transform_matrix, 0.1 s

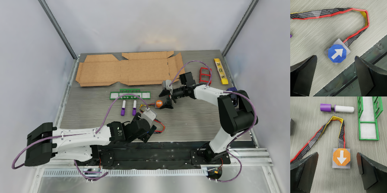R 303 -61 80, -3 91 -41, 100 3 -1, 72. L 136 37 77, 52 -46 -72, -66 -75 -1, 72. Camera -112 24 853, 50 1 -87, -1 -100 -2
right matrix: -0.002 1.000 -0.027 0.303 0.410 0.025 0.912 -0.061 0.912 -0.009 -0.410 0.080; gripper: 0.072
left matrix: 0.534 -0.665 0.522 0.136 -0.484 -0.747 -0.456 0.037 0.693 -0.009 -0.721 0.077; gripper: 0.072

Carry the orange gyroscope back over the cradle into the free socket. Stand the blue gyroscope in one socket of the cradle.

right matrix: 0.014 1.000 0.001 0.312 0.432 -0.007 0.902 -0.058 0.902 -0.012 -0.432 0.056; gripper: 0.071
left matrix: 0.514 -0.697 0.501 0.137 -0.501 -0.717 -0.484 0.032 0.697 -0.002 -0.717 0.056; gripper: 0.071
